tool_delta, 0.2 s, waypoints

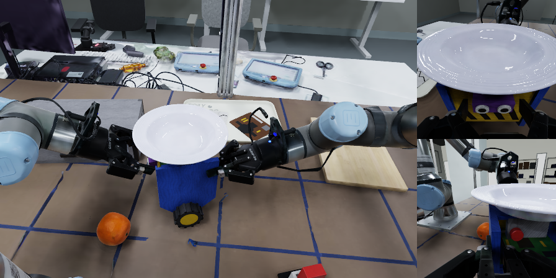R 25 472 436, -95 19 -25, -25 1 97, 13. L -122 472 470, 82 53 21, 26 0 -97, 80. Camera 642, 3 65 76, 100 -4 0

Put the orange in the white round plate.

R500500499500500500487 L485497473501499499499
